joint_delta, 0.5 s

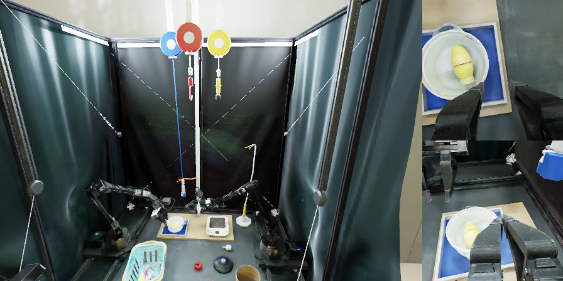R joints -34 24 17 -44 -38 32, 246 83 163, 13 97 -21, 99 -13 1, 0. L joints 42 -21 52 -39 40 71, 138 204 121, -4 -55 -83, -100 5 1, 29. Camera -999 -168 1026, 96 6 -28, 6 -100 1

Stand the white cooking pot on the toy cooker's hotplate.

L544622479401512772499
